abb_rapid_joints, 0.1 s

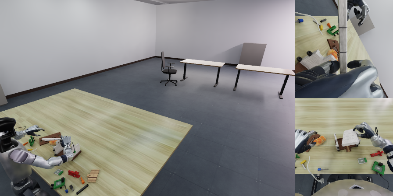R joints -41 -32 29 48 -33 -73 -31, 313 -30 222, -8 97 -23, 51 23 83, 11, tips -6 82 131, -3 107 130, -11 81 86, -26 81 86, -39 85 77. L joints -22 114 -66 -43 6 14 59, 258 181 238, 58 -38 -72, 67 -27 69, 44, tips -1 69 136, -1 127 135, 12 82 88, 27 82 88, 40 85 79. Camera -206 -1270 1109, 76 50 -41, 55 -84 0
T_ROB_R: MoveAbsJ [-41.2,-31.7,29.3,48.2,-32.8,-72.9,-31.4], vmax, fine, tool0;
T_ROB_R: g_MoveTo 11.3;
T_ROB_R: Set_thumb [-6.0,82.2,131.1];
T_ROB_R: Set_index [-3.3,107.5,129.9];
T_ROB_R: Set_middle [-11.5,80.7,86.5];
T_ROB_R: Set_ring [-26.4,81.3,85.7];
T_ROB_R: Set_little [-39.3,84.9,76.8];
T_ROB_L: MoveAbsJ [-22.4,114.5,-66.2,-42.9,6.2,14.1,59.1], vmax, fine, tool0;
T_ROB_L: g_MoveTo 43.6;
T_ROB_L: Set_thumb [-0.6,68.8,135.9];
T_ROB_L: Set_index [-0.6,127.2,135.1];
T_ROB_L: Set_middle [11.7,81.7,87.9];
T_ROB_L: Set_ring [26.8,82.0,88.1];
T_ROB_L: Set_little [40.1,85.5,79.3];

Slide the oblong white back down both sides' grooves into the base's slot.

T_ROB_R: g_MoveTo 0.0;
T_ROB_R: Set_index [-3.3,107.3,129.8];
T_ROB_L: MoveAbsJ [-19.0,112.9,-72.2,-44.0,0.7,19.9,70.4], vmax, fine, tool0;
T_ROB_L: g_MoveTo 45.1;
